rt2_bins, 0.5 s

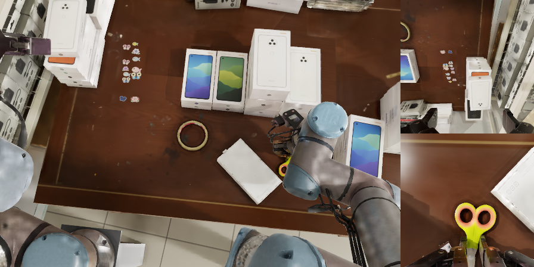R 329 -245 20, 0 0 -100, -1 100 0, 20. L 379 344 433, 50 2 -87, 0 100 2, 88. Camera 63 -15 1015, 29 3 -96, 10 -99 0

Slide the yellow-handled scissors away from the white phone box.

0 128 128 132 128 128 128 161 128 128 128 128 128 128 0
